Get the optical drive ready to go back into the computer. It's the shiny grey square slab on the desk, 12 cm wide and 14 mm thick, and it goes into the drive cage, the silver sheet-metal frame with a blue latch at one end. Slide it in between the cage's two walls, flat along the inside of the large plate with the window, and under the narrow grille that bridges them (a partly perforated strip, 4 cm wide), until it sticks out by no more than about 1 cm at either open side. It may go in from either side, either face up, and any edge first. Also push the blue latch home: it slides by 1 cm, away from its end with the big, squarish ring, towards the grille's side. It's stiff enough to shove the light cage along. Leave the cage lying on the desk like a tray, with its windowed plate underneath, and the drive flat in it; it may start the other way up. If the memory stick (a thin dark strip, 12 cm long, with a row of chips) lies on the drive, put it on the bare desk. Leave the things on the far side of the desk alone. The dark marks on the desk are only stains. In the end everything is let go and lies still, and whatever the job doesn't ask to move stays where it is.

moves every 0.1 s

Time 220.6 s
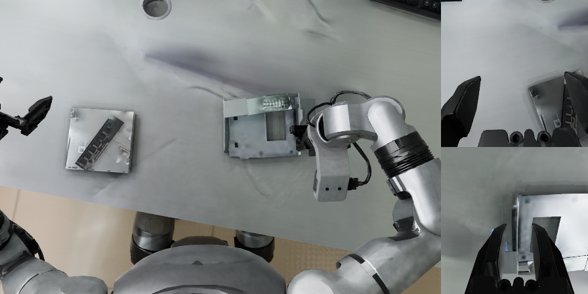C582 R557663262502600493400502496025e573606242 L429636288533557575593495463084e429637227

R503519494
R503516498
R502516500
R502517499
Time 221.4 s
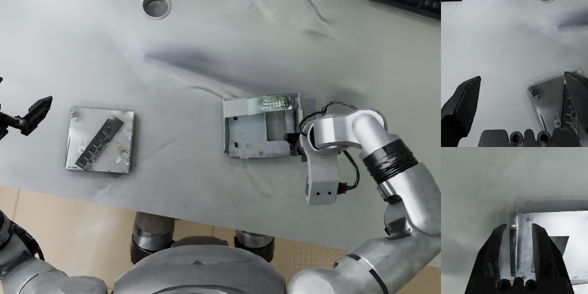C582 R557672261502600496400502495025e574612241 L429636288533557575593495463084e429637227

R503503498
R503503498
R503502498499501499475
R503502498499501499475
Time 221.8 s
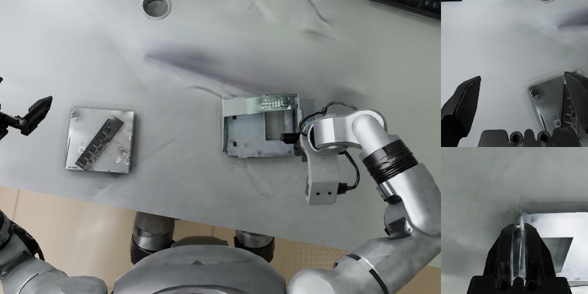C582 R558672261503600496400503496010e574612241 L429636288533557575593495463084e429637227

R501502498500500500490
R501502498499500500492
R501501499499500500492
R500500499499500500492
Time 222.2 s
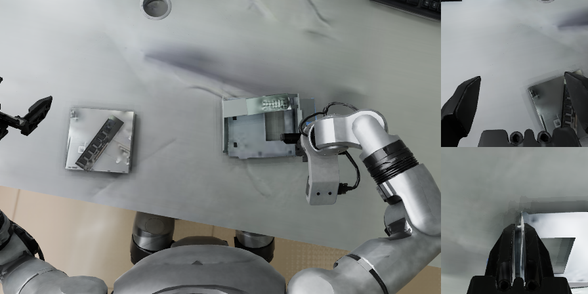C582 R558672261503600496400503496008e574612241 L429636288533557575593495463084e429637227

hold
hold
R500494499
R500488499
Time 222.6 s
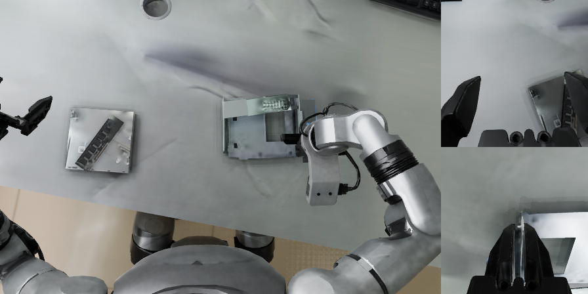C582 R558672261504600495400503497008e574612241 L429636288533557575593495463084e429637227

R500489501
R498493503
R498496503
R499497504
